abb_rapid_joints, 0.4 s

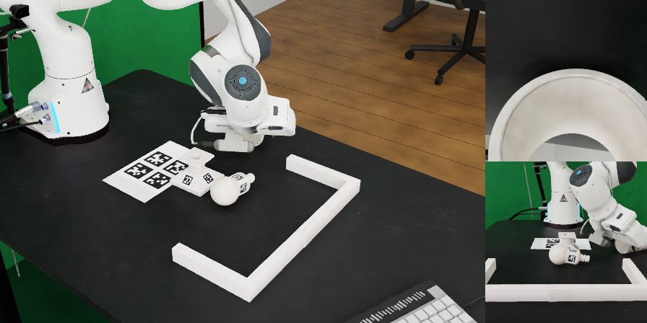R joints -35 39 45 -141 21 153 -90, 377 186 36, -32 56 -76, -87 -50 0, 79. Camera 1065 -803 740, -49 68 -55, 81 58 0
MoveAbsJ [-35.3,39.4,45.0,-141.1,20.9,152.7,-89.9], vmax, fine, tool0;
g_MoveTo 78.8;

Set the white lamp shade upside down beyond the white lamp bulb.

MoveAbsJ [-36.4,35.9,47.0,-142.4,21.7,151.2,-88.7], vmax, fine, tool0;
g_MoveTo 79.8;
